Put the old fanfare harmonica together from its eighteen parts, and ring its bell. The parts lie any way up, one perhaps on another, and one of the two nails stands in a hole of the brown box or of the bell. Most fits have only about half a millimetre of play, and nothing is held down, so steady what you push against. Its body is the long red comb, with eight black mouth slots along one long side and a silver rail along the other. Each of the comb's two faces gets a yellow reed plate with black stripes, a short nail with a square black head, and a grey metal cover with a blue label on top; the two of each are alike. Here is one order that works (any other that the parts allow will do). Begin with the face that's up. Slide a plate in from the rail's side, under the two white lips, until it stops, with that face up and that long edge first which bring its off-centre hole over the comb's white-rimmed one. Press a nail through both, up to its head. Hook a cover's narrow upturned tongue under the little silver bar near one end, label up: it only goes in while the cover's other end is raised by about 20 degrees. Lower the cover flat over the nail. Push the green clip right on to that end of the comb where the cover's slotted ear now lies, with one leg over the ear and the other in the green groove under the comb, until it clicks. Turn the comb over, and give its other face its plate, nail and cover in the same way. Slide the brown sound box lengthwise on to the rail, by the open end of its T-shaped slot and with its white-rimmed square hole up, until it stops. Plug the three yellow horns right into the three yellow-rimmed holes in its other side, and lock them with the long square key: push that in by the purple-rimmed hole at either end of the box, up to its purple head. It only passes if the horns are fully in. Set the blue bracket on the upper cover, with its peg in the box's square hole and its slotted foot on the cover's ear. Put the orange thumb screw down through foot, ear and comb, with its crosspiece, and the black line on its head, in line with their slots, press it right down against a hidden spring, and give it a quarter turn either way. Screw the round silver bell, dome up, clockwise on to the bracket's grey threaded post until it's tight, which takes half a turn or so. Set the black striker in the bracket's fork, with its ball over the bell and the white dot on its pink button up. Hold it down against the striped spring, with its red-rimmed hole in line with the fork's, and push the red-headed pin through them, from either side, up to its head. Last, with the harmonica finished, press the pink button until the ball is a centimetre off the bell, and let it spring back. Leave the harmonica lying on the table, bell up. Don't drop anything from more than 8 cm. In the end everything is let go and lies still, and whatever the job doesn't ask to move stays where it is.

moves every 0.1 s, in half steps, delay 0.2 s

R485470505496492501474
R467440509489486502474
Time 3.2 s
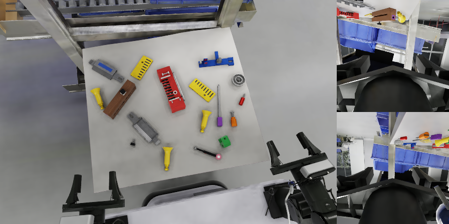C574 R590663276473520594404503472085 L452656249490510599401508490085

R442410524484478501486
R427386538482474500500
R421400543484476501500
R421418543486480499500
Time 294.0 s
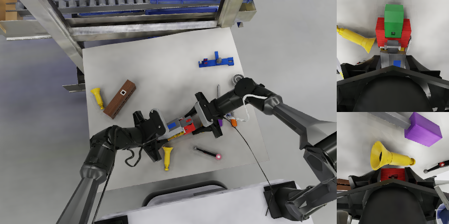C574 R521685289435571471539499408050 L497676280552583522457503590044

L504506509492504529490
L504506509492502529490
L504504509492500529490
L503506505492498527490
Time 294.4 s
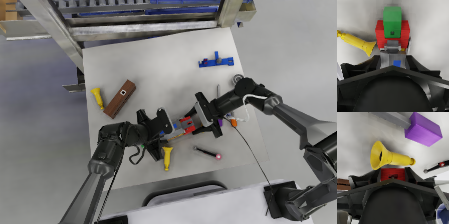C574 R521685289435571471539499408050 L497678280539591515461502592044

L500510502490498527490
L500506502494498517490
L499504504498500510490
L499502504
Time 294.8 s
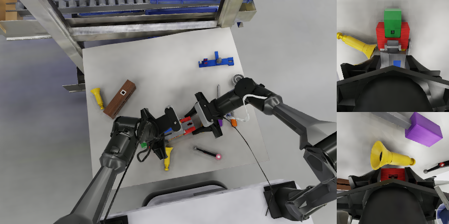C574 R521685289435571471540499408050 L497679279527596510460502591044

L501502506
L501502506
L499502506
L499502504
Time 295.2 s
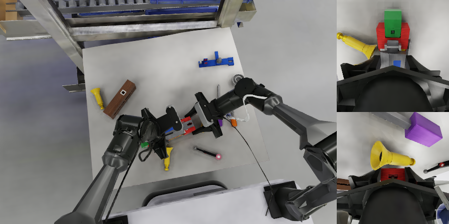C574 R521685289435571471540499408050 L497679279527596510459502591044

hold
hold
hold
hold
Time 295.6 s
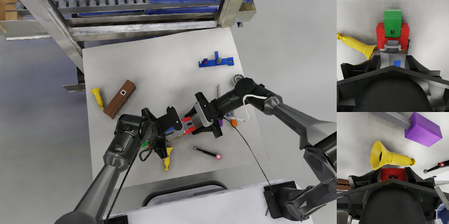C574 R521685289435571471539499408050 L497679280525596510459501591044

hold
L500498502500500502520
L500498502500500500520
L498498502500500500517
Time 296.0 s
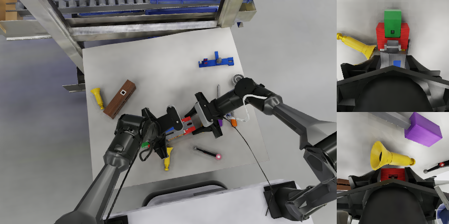C574 R521685289435571471539499408050 L497679280525596510459501591045

hold
hold
hold
hold
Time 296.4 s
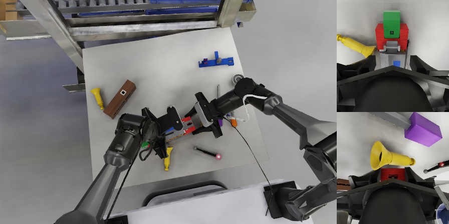C574 R521685289435571471539499408050 L497679280525596510460501592063

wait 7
L498478498
L495456497
L475438519504490499500
L456428542508480500500
L437444556508470500500
L428462558508468502500
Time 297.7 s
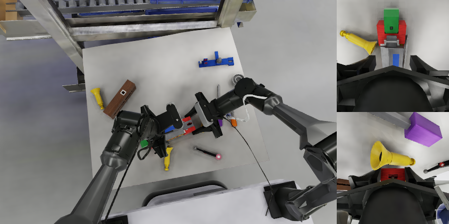C574 R521685289435571471539499408050 L495671282526596511458501591063

L427476556506468501500
L423486555503468503500
L419494554502468502500
L417496552502468502500
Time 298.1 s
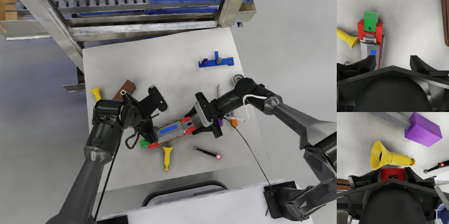C574 R521685289435571471539499408050 L485665291524595519443498582063

L414498547502468502500
L413500543502466502500
L412502538502468502500
L414508531499470504500
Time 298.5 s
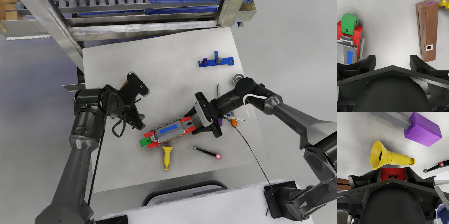C574 R521685289435571471539499408050 L472665299520595523430498571063

L421512524497472503500
L433512518497476503500
L444510513498480502500
L457506509500486502500
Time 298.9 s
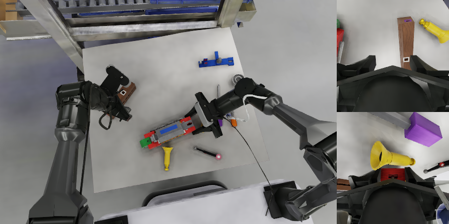C574 R521685289435571471539499408050 L460667303516596523420499560063

L468510505500490502500
L479514502500494502500
L485516501
L487518501500496502500
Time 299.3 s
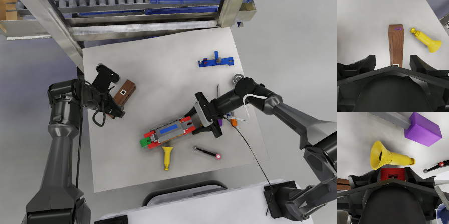C574 R521685289435571471539499408050 L456669304515596522417500555063

L487520501
L488520499500496502500
L488520499
L490514500
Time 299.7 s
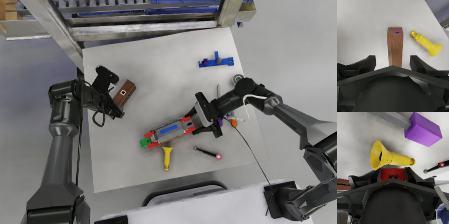C574 R521685289435571471539499408050 L455672303515597521416501554063

L489508502
L491504502
L492502500
L492502500
